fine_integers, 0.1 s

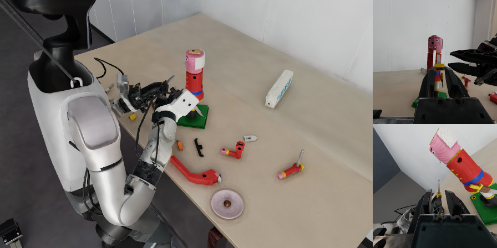R 250 14 162, 57 81 14, 60 -30 -74, 27. L 246 53 141, 83 -36 43, -42 -91 4, 19. Camera -66 -547 624, 40 61 -69, 83 -56 0
25025,1365,16176,-15253,-860,-10901,2727,24622,5279,14133,14713,-2786,23148,1893

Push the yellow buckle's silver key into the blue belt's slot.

24316,791,17470,-15481,-1170,-11069,6277,24874,5654,13910,15367,-3577,22598,720
